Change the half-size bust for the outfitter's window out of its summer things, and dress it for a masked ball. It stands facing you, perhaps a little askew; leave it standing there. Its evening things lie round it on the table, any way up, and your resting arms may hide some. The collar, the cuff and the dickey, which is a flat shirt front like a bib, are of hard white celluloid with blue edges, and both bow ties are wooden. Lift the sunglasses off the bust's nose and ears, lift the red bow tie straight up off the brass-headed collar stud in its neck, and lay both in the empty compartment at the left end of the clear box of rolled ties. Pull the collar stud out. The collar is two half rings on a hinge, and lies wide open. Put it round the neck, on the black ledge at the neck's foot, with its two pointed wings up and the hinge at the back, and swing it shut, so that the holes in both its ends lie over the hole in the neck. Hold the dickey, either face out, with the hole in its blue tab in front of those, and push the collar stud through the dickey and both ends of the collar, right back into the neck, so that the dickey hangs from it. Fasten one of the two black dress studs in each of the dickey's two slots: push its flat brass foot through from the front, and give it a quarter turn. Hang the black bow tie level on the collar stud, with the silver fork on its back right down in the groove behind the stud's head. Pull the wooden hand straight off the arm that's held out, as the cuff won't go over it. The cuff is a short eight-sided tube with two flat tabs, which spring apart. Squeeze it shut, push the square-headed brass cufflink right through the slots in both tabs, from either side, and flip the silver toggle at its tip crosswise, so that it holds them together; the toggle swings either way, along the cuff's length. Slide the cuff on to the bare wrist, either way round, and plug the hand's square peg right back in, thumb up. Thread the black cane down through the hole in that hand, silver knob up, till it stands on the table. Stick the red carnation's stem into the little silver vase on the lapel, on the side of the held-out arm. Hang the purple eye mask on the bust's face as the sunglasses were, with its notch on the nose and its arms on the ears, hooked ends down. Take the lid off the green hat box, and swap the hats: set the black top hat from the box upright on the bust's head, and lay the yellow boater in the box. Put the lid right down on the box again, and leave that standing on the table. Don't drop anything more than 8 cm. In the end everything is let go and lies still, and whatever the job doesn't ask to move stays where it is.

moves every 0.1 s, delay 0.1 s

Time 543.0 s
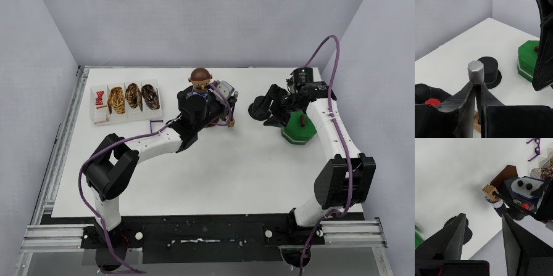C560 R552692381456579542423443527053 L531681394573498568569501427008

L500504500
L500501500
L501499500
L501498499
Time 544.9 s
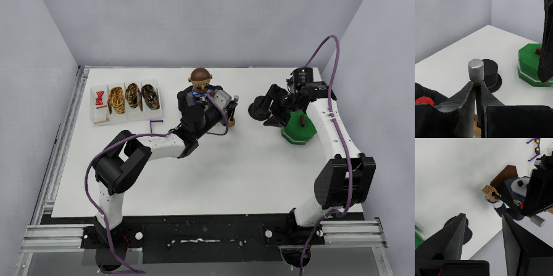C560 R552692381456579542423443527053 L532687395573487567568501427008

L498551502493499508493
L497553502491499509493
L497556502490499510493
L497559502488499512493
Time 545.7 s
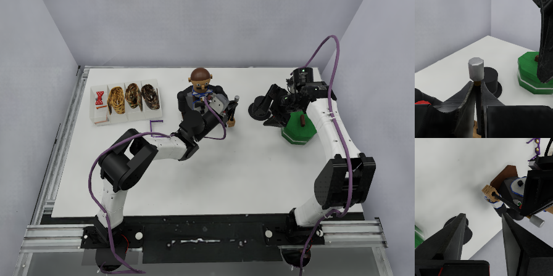C560 R552692381456579542423443527053 L532687395572479566568501426008

L496566502485499515493
L497566502485499515493
L497567502484499516493
L496567502484499516493
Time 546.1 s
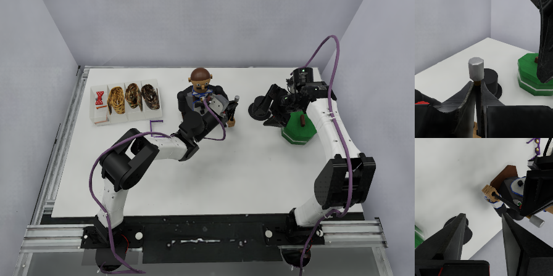C560 R552692381456579542423443527053 L532687395572477566568502426008

L496564502484499516493
L496564502484499516493
L496564502484499516493
L497563502484499516493
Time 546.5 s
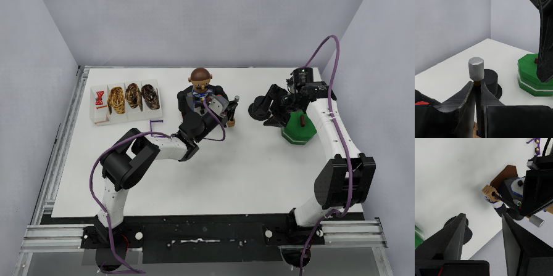C560 R552692381456579542423443527053 L532687395572476565568502426008

L497563502484499516493
L497562502484499516493
L497562502484499516493
L497562502484499516493
L497562502484499516493
L497562502484499516493
L497562502484499516493
L497562502484499516493
L496562502484499516493
L497562502484499516493
L500500500500500500493
hold
L500502500
L500504501
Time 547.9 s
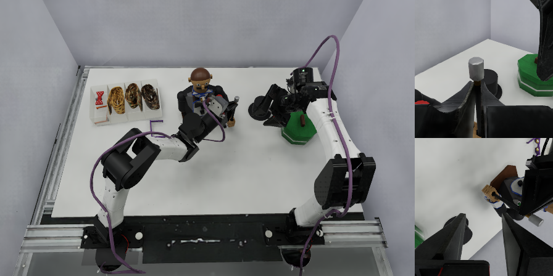C560 R552692381456579542423443527053 L532688394572475565568502426008

L500503501
L501502501
L501502501
L501502501
L500501499499500502508
L500500497500499503500
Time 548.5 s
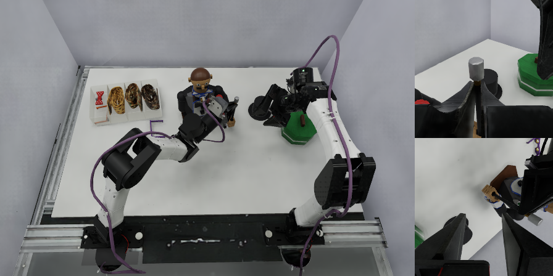C560 R552692381456579542423443527053 L532688394572475565568502426008

L500500496501499503500
L500500493501499504500
L499494495503499502500
L498484497505499499500
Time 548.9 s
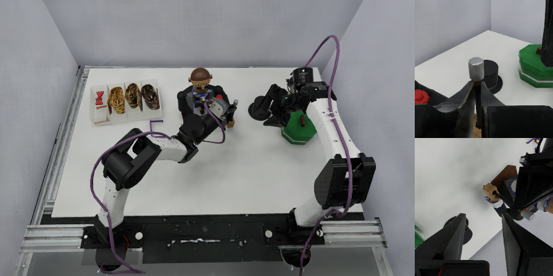C560 R552692381456579542423443527053 L532693394573481566568502426008

L499483498505499498500
L499485498505499498500
L499488498505499498500
L499490499505499499500
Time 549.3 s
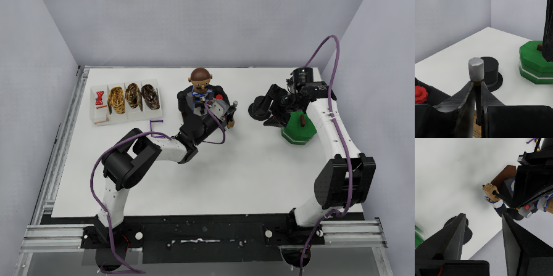C560 R552692381456579542423443527053 L531694394573482566568503426008

L499493499504499499500
L499495499504499499500
L499494499504499499500
L499496499504499499500
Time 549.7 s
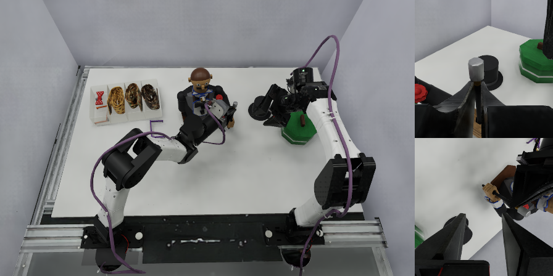C560 R552692381456579542423443527053 L531695394573483566568503426008

L500494499504499499500
L500490499505499498500
L500489499505499498500
L499488500505499498500
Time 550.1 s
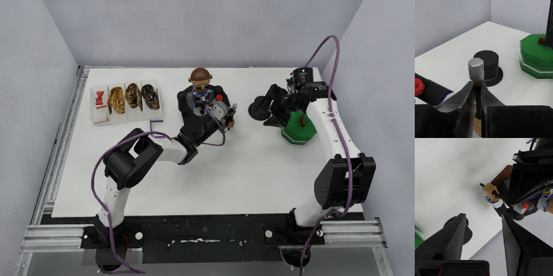C560 R552692381456579542423443527053 L531697394573485567568503426008

L499487499505499498500
L500486499505499498500
L500485499505499498500
L500485500505499497500
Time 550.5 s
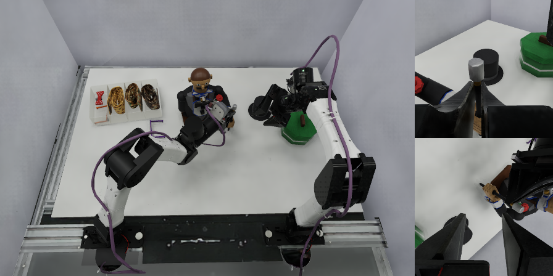C560 R552692381456579542423443527053 L531698394573486567568503426008

L499485501505499497500
L499485501504499497500
L499485501504499497500
L499486500504499497500
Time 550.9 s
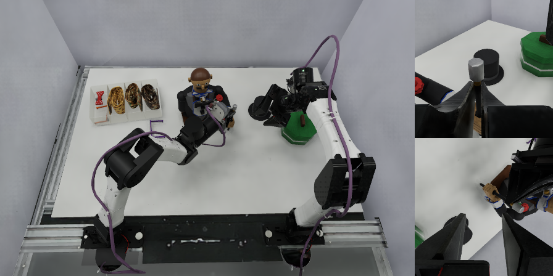C560 R552692381456579542423443527053 L531698394573485567568504427008

L499487500503499497500
L499489500503500497500
L500492499
L500494499
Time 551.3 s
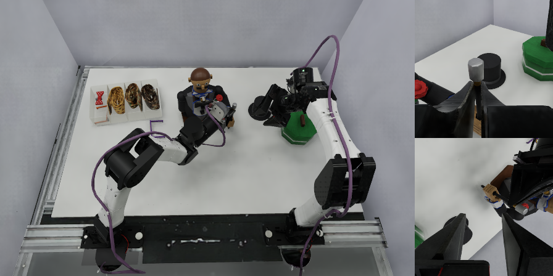C560 R552692381456579542423443527053 L531696394572482567569505427008

L501496499
L501497499
L501497499
L501497499
L501497499
L501497499
L501498499
L501498499
L501498499
L500498500
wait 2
L501499499
L501501500
L500504501
L500508501
L500512502
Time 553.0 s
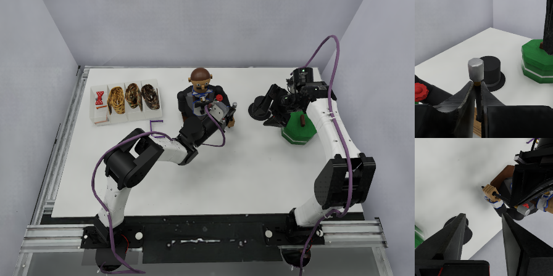C560 R552692381456579542423443527053 L531695394572480566568505427008

L500517502
L500523503498499502500
L500528503497499503500
L500532504496499503500
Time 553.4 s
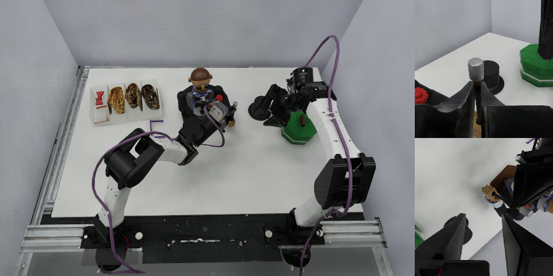C560 R552692381456579542423443527053 L531693393572477565568505427008

L499535504496499504500
L499538504495499505500
L499536504495499505500
L498535504496499505500
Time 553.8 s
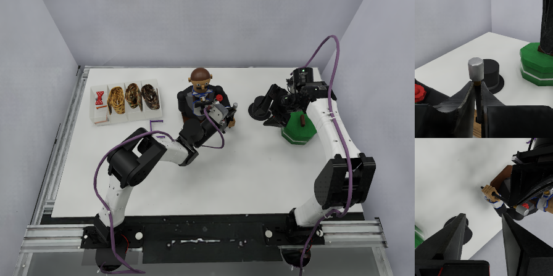C560 R552692381456579542423443527053 L532696394572477565568505427008

L498534504496499504500
L498535504496499505500
L498534504495499505500
L498532503495499505500
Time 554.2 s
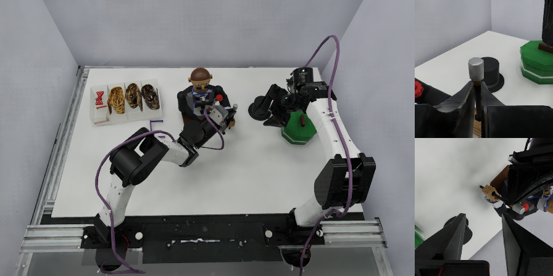C560 R552692381456579542423443527053 L532698394572477565568505427008

L498529503496499505500
L497529503496499505500
L497529503496499505500
L497529503495499505500
L498528503495499505500
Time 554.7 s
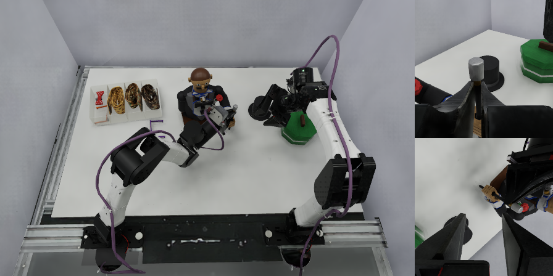C560 R552692381456579542423443527053 L532699394573478565568505427008

L497521502496499504500
L498510502498499502500
L498506502
L498506502
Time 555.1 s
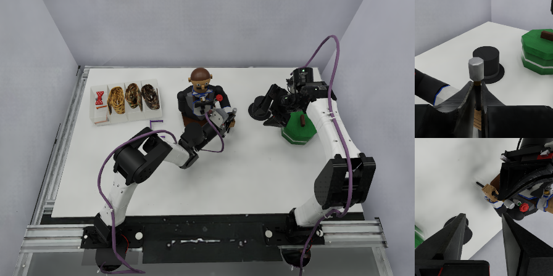C560 R552692381456579542423443527053 L532704394573481566568505427008

L498505502
L498505502
L498505502
L498505502
L499505501
L499505501
L499505501
L499505501
L499505501
L500505500
L500505500
L500505500
L500505500
L500505500
L500504500499500501526
L500504500499500501526
L498500498500500500520
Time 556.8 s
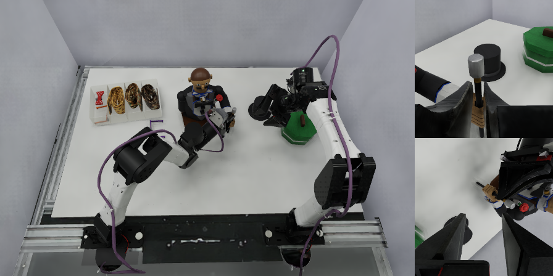C560 R552692381456579542423443527053 L531705394573482566568505427013

L498491496
L495490494
L494490493
L493489492
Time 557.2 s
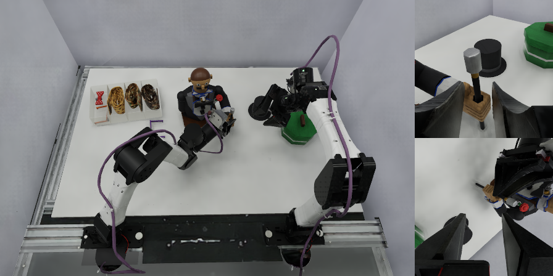C560 R552692381456579542423443527053 L530707394573484567568505427033

L493488490
L493471489505501495500
L494458489508501492500
L496448491510501490500
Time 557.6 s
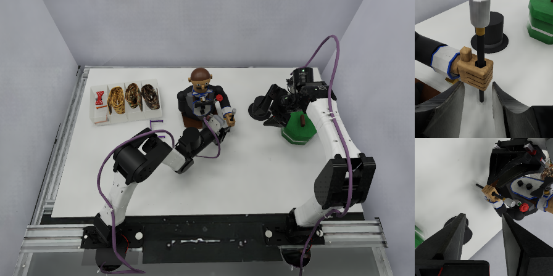C560 R552692381456579542423443527053 L526718391573496568569505427033

L498441493512502488500
L499439494512502488500
L498442493512502488500
L498442492512502488500
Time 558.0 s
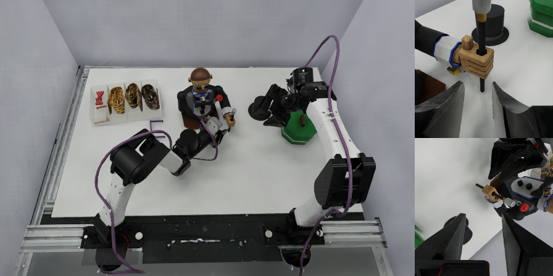C560 R552692381456579542423443527053 L524718389572498569569504428033

L499442491512502488500
L501441493513502487500
L503440496513502487500
L505440498514502486500
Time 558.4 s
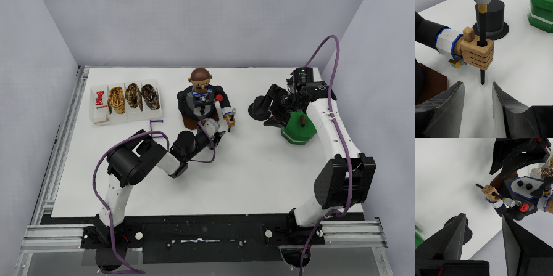C560 R552692381456579542423443527053 L521719387572500569569504428033

L506440498514502486500
L506440498514502486500
L506441498513502487500
L505444498512502488500
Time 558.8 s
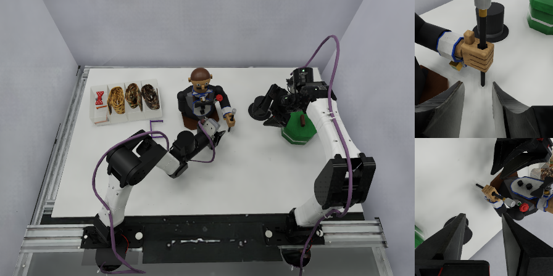C560 R552692381456579542423443527053 L521716387572497569569505428033

L505454498511502489500
L505470498508502492500
L505487498504502496500
L505497499
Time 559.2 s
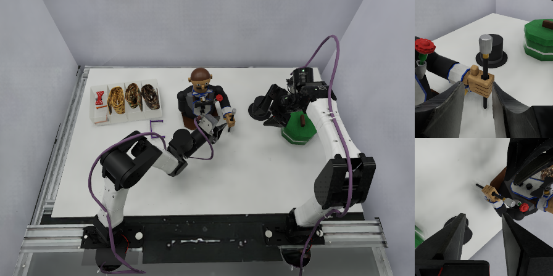C560 R552692381456579542423443527053 L522704387571484568570505428033

L504501500
L503502501
L502503500
L502505500
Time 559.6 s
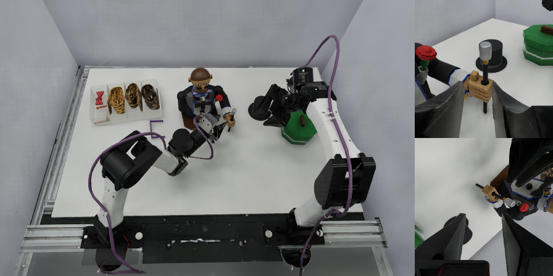C560 R552692381456579542423443527053 L522702387571482568569505428033

L501506500
L500506501
L500506501
L500506500
L501506500
L497511500498501503500
L493514500497502505500
L487518500495503508500
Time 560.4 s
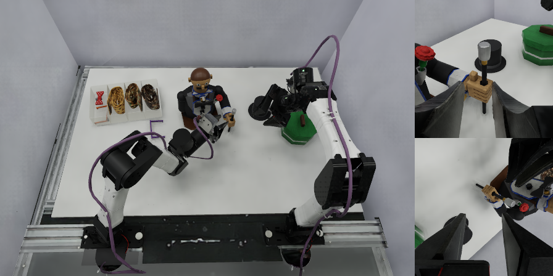C560 R552692381456579542423443527053 L523703387572482567568505427033

L481521500493503511500
L467525500490505517500
L458525496488507521500
L466514494491507517500
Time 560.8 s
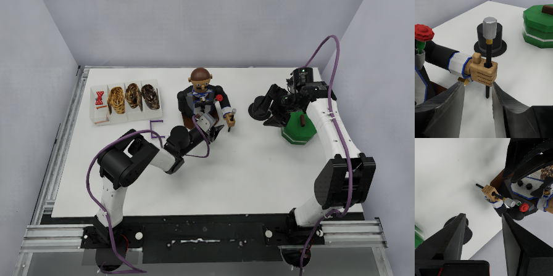C560 R552692381456579542423443527053 L520709388575491565566505425033

L465512491492508517500
L465520487490510519500
L466525486489510519500
L459523488489510520500
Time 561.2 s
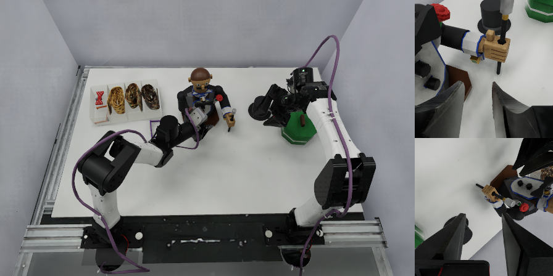C560 R552692381456579542423443527053 L508711389579510560560508420033

L459523486488512521500
L456523483487514524495
L454519485487514524495
L467511485491512518495
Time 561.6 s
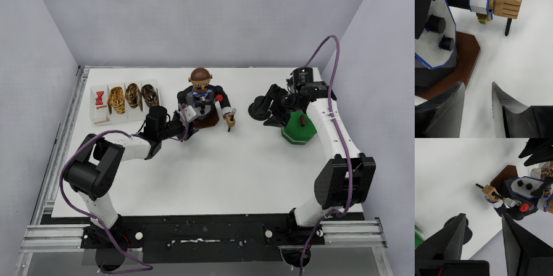C560 R552692381456579542423443527053 L495717389579531552552509415031

L466513482490513517495
L464516480488514518495
L457514483488515520495
L455512485488514520495
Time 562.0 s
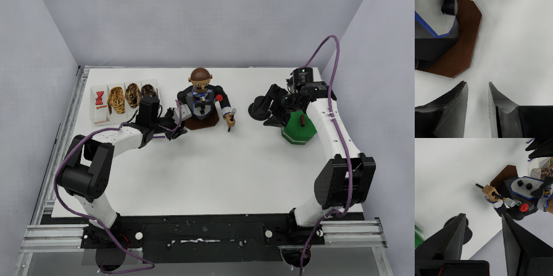C560 R552692381456579542423443527053 L485719388577549542543509410024

L454518481486515521495
L456525476484515520500
L458528475483514518500
L463524476485512516500
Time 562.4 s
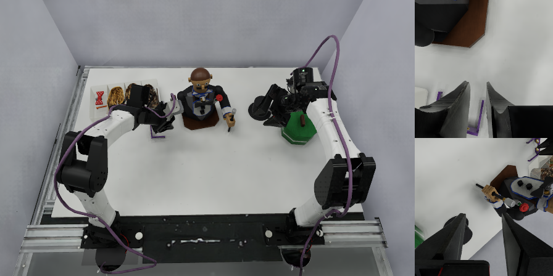C560 R552692381456579542423443527053 L472720390570564531533510406020

L469518479487510514500
L474514482490509513500
L477511484491507511500
L480510485492506509500
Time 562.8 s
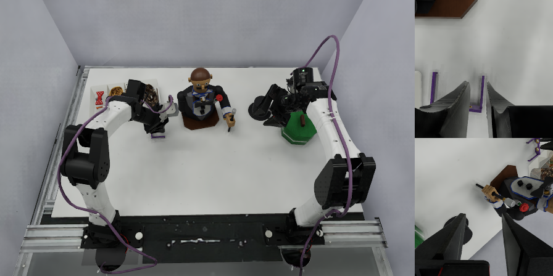C560 R552692381456579542423443527053 L465724388564575520525505403020

L482509487493504508500
L483509489494504507500
L484508490494503506500
L484507492495503506500
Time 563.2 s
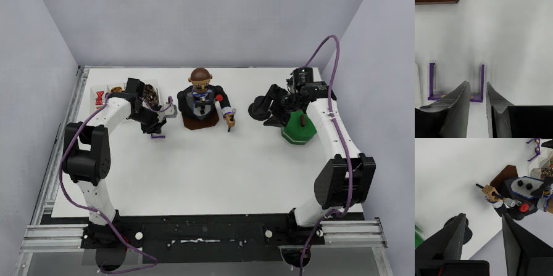C560 R552692381456579542423443527053 L461725388559579516521504402020

L485507492495502505500
L488505491495502504500
L491505490495502503500
L493504489495502502500
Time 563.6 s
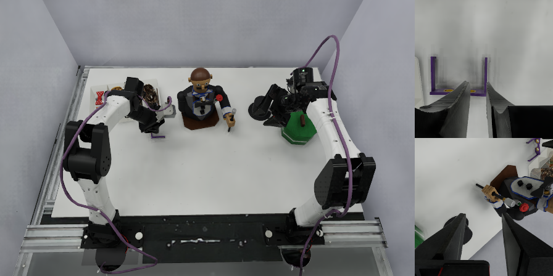C560 R552692381456579542423443527053 L459726389557581515520504402020

L493504489496501502500
L494504489496501502500
L494504490496501502500
L494503490496501501500
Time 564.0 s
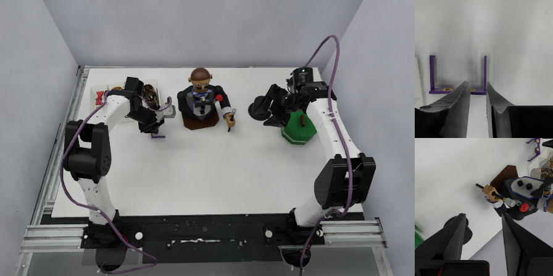C560 R552692381456579542423443527053 L459726388556582514519503402020

L496503492497501501500
L498502495
L500501497
L501501498
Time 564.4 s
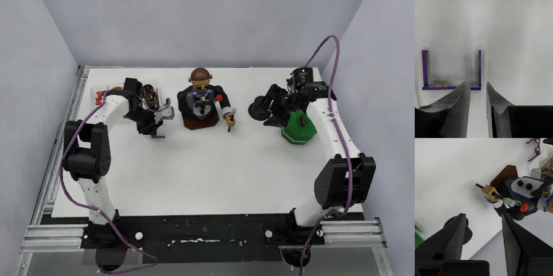C560 R552692381456579542423443527053 L457727386555582511519501402020

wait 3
L503503501
L505505502501499499500
L507511503
L509517503
L507515503
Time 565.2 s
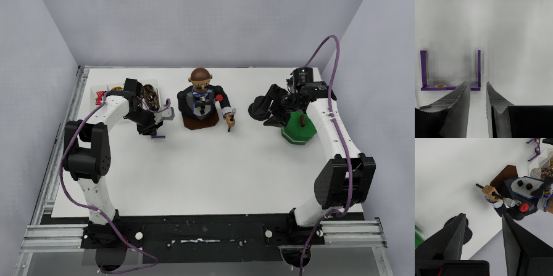C560 R552692381456579542423443527053 L457728386555582511519501402020

L508516503
L508515504
L508514503
L508514503
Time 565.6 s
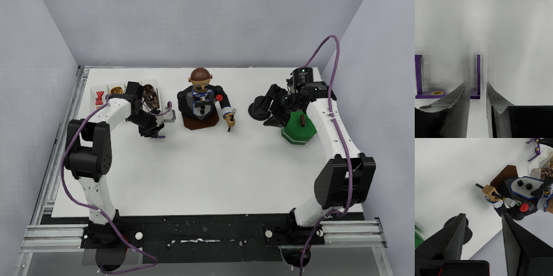C560 R552692381456579542423443527053 L458731386556582512519501402020

L507513502
L507513502
L507513502
L506511502
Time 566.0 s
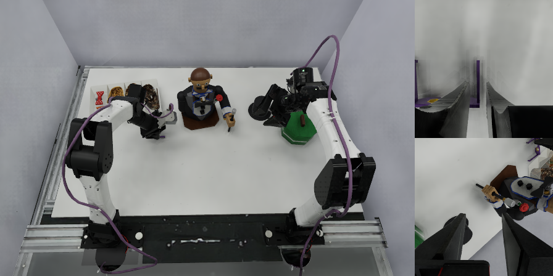C560 R552692381456579542423443527053 L459734387556582512519501402020

L505508501499500499500
L504505500
L504504500
L504502500
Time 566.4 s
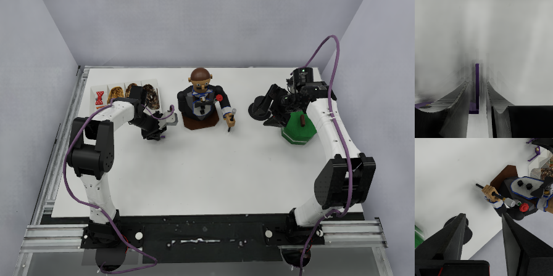C560 R552692381456579542423443527053 L460736387556582511519501402020

L504502501
L504502501
L504502501500500499480
L504501501500500499480
L504500501500500499489
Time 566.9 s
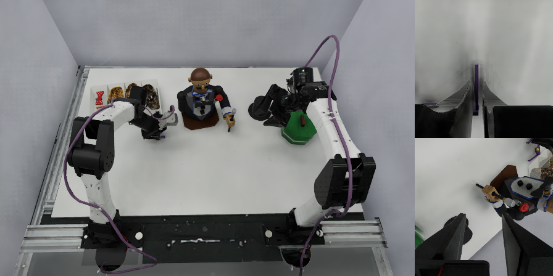C560 R552692381456579542423443527053 L460737386556582511519500402007

L502500501
L502500501
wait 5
L501496499
L501492497
L501485497
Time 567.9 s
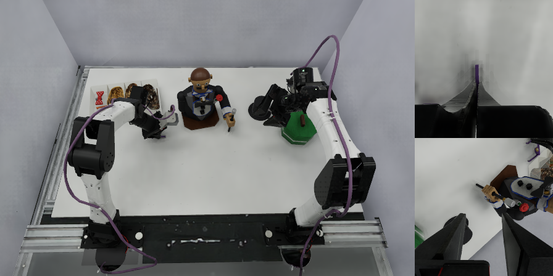C560 R552692381456579542423443527053 L460737387556582511519500402003

L501478497499500500498
L500469499
L500461501501499500498
L498466500
L498474497
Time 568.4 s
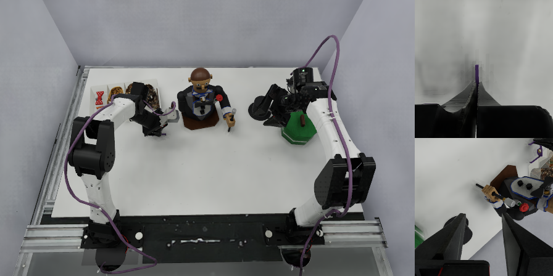C560 R552692381456579542423443527053 L461733388556582510518499402003

L497478496
L498478498
L498478500504500500498
L498478501504500499498
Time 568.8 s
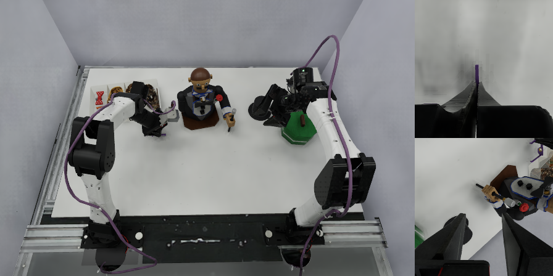C560 R552692381456579542423443527053 L461732386556583508519497402003

L498479502504500499497
L499485502503500500497
L499494501
L499502499
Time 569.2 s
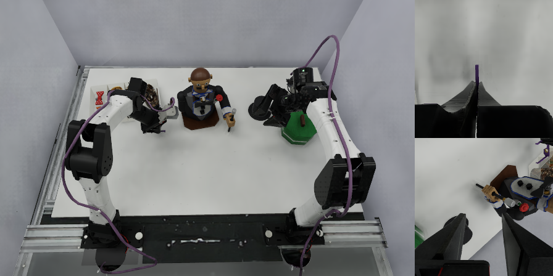C560 R552692381456579542423443527053 L461726387556582512519501402003

L498505499
L499505500
L500505500
L500504500
L499504500
L499504500
L499504500
L500504500
L500504500
L500505500500498500497
L500506500500496500497
L502507499500492500497
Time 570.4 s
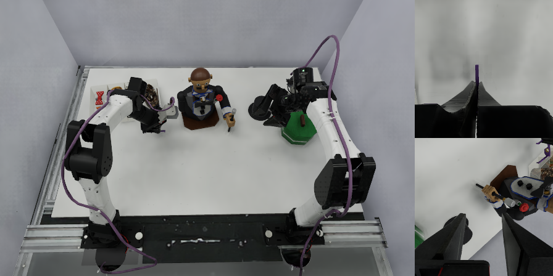C560 R552692381456579542423443527053 L461726387556582512519501402003

L503508497500488500497
L504508495500483501497
L506504495501479501497
L506499495503477502497
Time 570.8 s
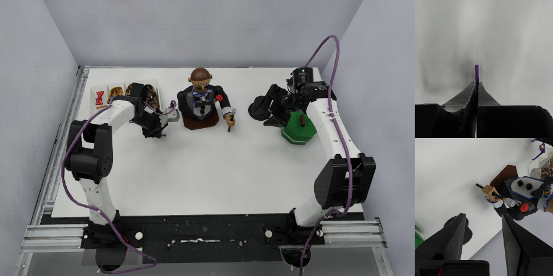C560 R552692381456579542423443527053 L462732384555583513528496404003

L506496497504475502497
L504495500505477502497
L502496501504479502497
L500499505505485501497
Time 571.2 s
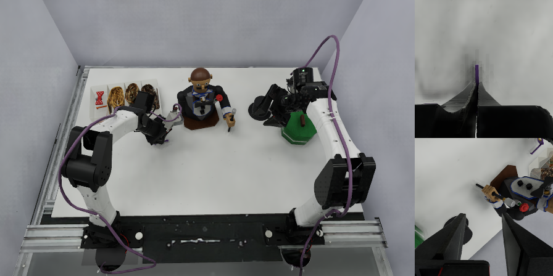C560 R552692381456579542423443527053 L464734379549585521545496411003

L498500507505490501497
L498499507505494501497
L498499507505496501497
L498502504504497501497
